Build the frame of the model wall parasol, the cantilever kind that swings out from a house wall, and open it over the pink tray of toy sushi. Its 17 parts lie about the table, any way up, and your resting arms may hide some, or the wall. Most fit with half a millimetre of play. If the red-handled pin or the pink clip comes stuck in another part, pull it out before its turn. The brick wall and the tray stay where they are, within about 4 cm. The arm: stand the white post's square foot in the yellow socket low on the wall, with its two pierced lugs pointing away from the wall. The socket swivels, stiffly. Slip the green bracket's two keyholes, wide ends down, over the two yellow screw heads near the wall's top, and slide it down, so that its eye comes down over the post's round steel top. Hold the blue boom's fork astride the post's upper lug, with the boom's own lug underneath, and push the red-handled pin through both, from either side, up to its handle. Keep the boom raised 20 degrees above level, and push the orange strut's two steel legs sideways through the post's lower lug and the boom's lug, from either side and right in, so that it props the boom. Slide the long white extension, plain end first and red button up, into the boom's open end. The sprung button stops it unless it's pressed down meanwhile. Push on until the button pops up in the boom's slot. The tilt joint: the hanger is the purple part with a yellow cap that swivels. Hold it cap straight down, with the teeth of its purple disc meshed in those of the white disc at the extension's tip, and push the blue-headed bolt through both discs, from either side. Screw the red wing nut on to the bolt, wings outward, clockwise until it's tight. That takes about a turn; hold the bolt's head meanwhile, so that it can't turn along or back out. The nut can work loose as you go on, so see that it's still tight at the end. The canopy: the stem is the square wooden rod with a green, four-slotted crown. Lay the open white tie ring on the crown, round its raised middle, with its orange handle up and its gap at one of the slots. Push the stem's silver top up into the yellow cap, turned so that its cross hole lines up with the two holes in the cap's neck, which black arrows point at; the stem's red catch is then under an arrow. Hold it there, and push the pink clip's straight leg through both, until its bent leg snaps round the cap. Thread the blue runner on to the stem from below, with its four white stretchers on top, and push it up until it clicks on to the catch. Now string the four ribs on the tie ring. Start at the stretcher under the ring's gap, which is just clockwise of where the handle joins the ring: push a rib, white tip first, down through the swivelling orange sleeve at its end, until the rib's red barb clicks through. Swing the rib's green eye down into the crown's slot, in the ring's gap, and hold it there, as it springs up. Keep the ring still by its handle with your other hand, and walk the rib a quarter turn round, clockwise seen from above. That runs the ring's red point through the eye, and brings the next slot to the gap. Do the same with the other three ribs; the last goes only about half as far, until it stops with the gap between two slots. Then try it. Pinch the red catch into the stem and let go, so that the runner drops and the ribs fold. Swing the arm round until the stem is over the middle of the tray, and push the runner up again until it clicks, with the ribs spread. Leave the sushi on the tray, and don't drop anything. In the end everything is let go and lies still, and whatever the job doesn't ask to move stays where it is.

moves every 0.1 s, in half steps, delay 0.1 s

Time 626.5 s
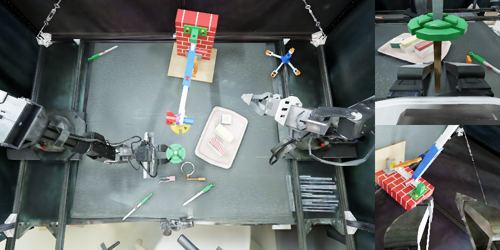C577 R540635302428554543434427483024 L496698272596529502499497600009

R492484497497502506500 L509486495
R492482499497500506500 L509486495
R492482497497500506500 L509486495
R490482497 L509484495
R492484499 L509486495
R492482499 L509484495
R492482499 L506486497
R490484497 L509486495
R492482499 L509486495
R492482499 L509486495
R492482499 L509486495
R492482499 L509486495
R492482499 L506488497
R492482501497502506500 L509488495
R492482499 L507488495
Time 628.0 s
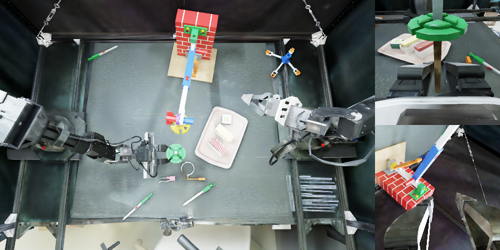C577 R540634302428554543435426483024 L496698272596529502499498600009

R494488499 L506490497
R494488501 L504490496
R494490501 L504490496
R494490499 L504490496
R494490499 L504490496
R480508480484506502505 L504492496
R466526462470510503505 L506490497
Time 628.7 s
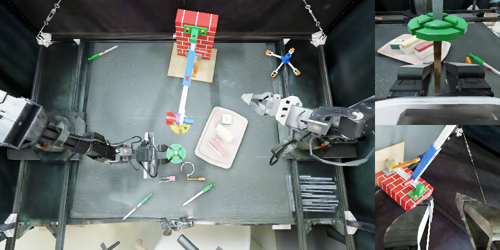C577 R539634301428555542435426486026 L496698272596528502499498600009

R470524465476508501500 L505490494
R470526461474510501500 L505490494
R467534452466512500500 L505488494
R462544444460516500500 L504490496
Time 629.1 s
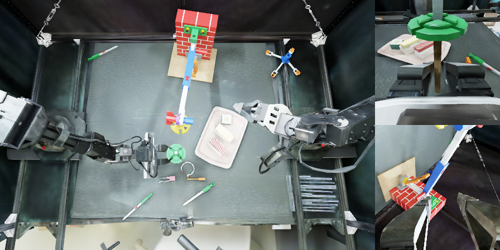C577 R535642294432563537433426503029 L496698272596528502499497600009

R462546444460518500500 L506490497
R466546442460520498500 L504490496
R468546442460520498500 L504490496
R468544440460522498500 L504492498
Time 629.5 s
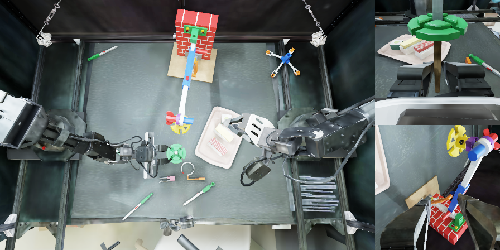C577 R530652285438573530433431528029 L496698272596528502499498600009

R470544442460524498500 L505492494
R472546443462526496500 L504490496
R474546443462526496500 L504490498
R476546443464526496500 L504492496
